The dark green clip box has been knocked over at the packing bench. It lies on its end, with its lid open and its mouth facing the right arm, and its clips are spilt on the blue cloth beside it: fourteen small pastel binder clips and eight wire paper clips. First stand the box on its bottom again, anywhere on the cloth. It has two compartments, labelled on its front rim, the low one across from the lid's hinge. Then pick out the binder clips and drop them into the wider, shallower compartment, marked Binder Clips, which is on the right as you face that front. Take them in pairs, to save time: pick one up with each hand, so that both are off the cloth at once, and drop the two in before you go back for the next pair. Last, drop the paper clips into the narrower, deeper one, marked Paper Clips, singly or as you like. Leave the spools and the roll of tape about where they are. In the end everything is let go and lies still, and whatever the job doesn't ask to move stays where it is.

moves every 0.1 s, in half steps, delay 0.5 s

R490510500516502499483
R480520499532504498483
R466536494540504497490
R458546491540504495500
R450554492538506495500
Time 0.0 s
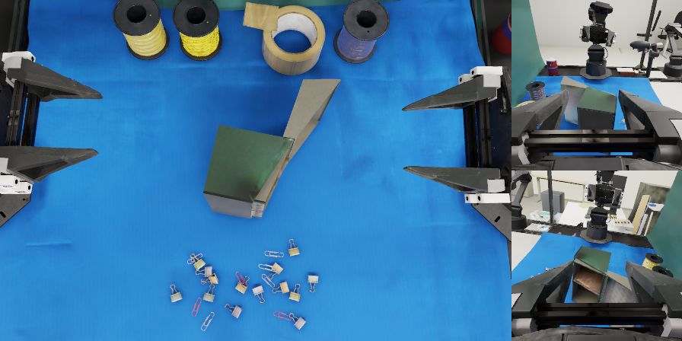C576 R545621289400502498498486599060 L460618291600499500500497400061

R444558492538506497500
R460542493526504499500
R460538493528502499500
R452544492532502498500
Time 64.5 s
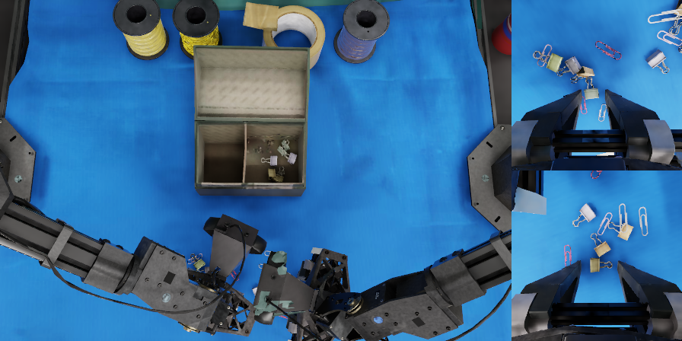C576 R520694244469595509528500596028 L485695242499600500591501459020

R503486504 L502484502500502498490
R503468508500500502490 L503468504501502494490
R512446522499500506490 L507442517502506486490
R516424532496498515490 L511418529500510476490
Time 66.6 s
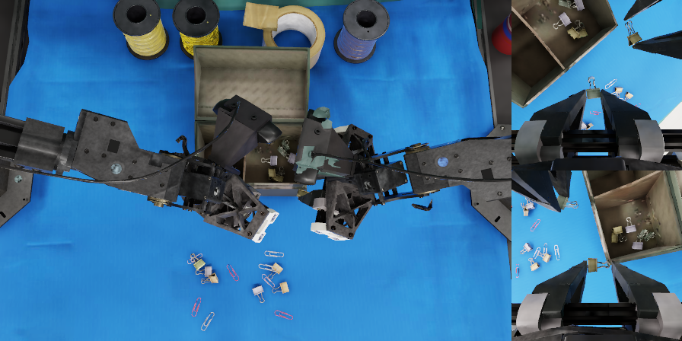C576 R520667284448585506525509596026 L502667277542591501573467441016

R491498518497498509490 L513494528507508483490
R493498516497500507490 L510494525505506485490
R495500517499502506490 L508494521504504489490
R495502515 L507496519507508491490
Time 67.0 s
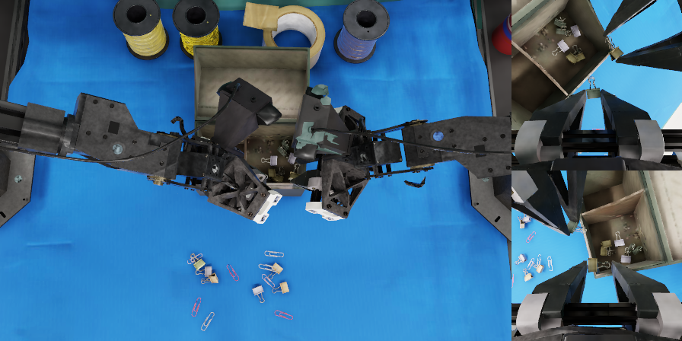C576 R518666290442582505524512596026 L506668283552585501567460437016

R496504511 L505496517505506491490
R496504513 L503500518505504495490
R496504513 L503502520504502497490
R496506515 L503506520506504497490
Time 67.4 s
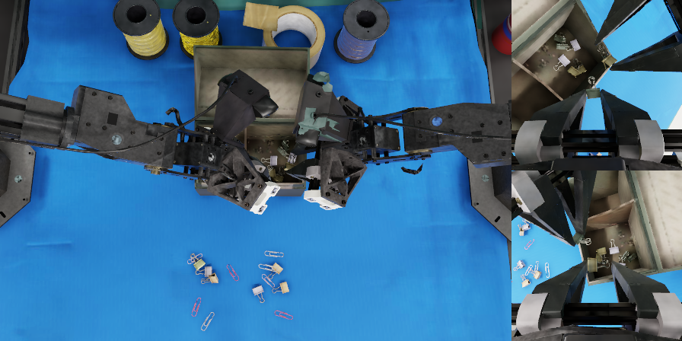C576 R516666293439579503523514596026 L507668287558581501561457433016

R498502511 L505504515
R497502507 L502504512
R498500502 L501502508
L501500508
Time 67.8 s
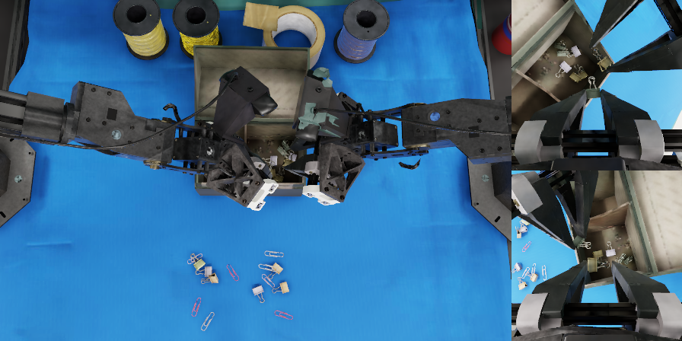C576 R516667294438578504523514596026 L508669288561579501557458429016

L501500508
L501500508
L501500506
L501502506
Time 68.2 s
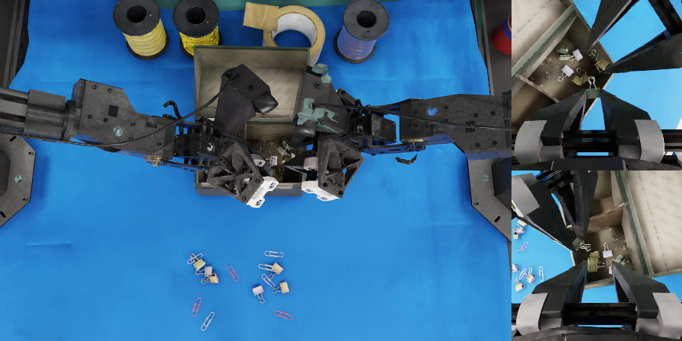C576 R515667296438578504524514596026 L508669290561579502556458428016

hold
hold
hold
hold
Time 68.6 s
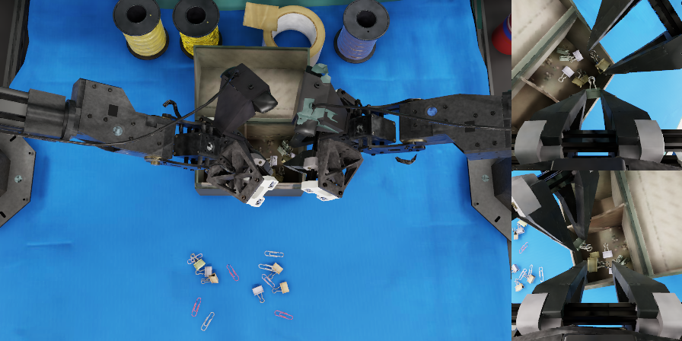C576 R515667296438578504524514596026 L508669290562579502555458428016

hold
R500500498498500500514 L500496498500500500514
R499496496498500500507 L497496496498500500512
R500488486500496498505 L494488487495494507509
R500478476502492498500 L488478478490488512500
R497478450503486495500 L480474453487482517500
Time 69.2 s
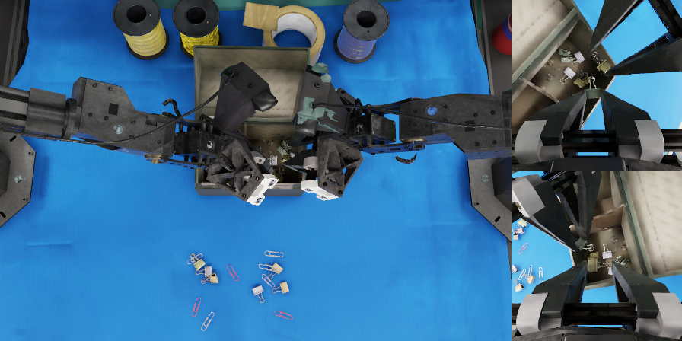C576 R515667296438578504523514596026 L508669291562579502555458428016

R493472422504482497500 L475468427485480517500
R493476426504486499500 L480472432488486514500
R493484426504486499500 L480478430490488512500
R493492424504488499500 L476486431490484512500
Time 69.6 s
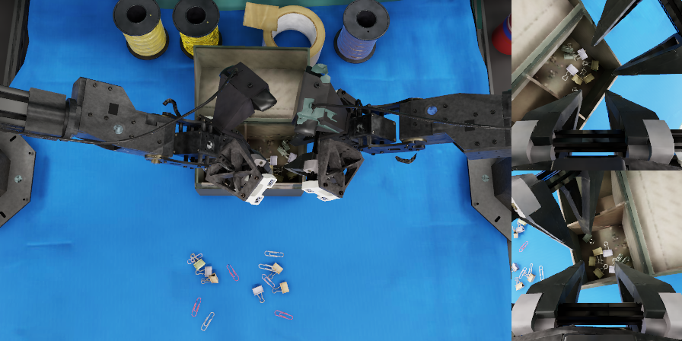C576 R516668295439579503523514596033 L507670291559581502559459430027

R493498414502486498500 L472490422490484514500
R493500436502488498500 L483488438493492507500
R491504439502490498500 L482498442493490509500
R492512430502490498500 L477510439492484512500
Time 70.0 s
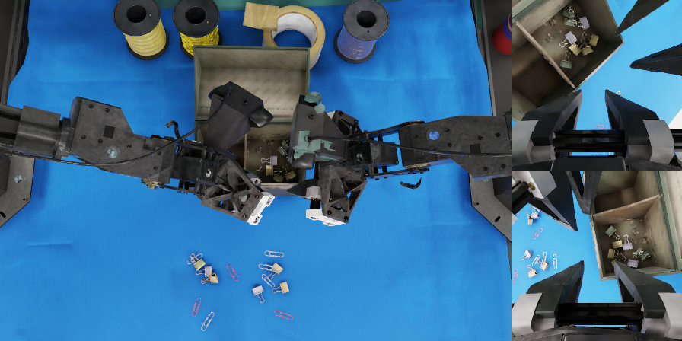C576 R516667285442582500516511598033 L502670281548588502572463441027

R493518414502488498500 L471516424493482516500
R497510434502488500500 L479510439496490511500
R495514438502488500500 L483514446496488511500
R493524434502488498500 L483522448494482513500
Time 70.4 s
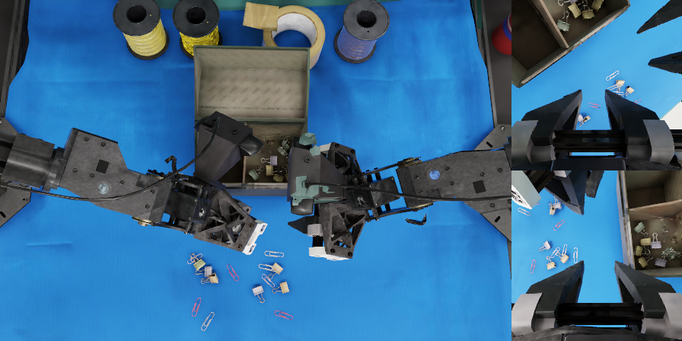C576 R516667274444583497510510599033 L497670271540592501579466450027

R493530422502488498500 L478528443493480516500
R493532426502484498500 L478532441491478520500
R496534440502482498500 L483530450492476522500
R495522458500486498500 L488524466495480519500
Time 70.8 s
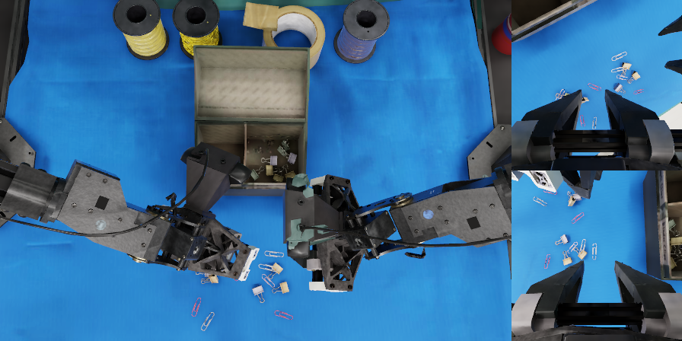C576 R516671263446584495504508600033 L492673261532595502587471459027

R494520465500486498500 L494520475495478519500
R495518468500484498500 L494518477495476519500
R496514474500486498500 L497512480495480517500
R494510479500486500500 L497510484496474515500
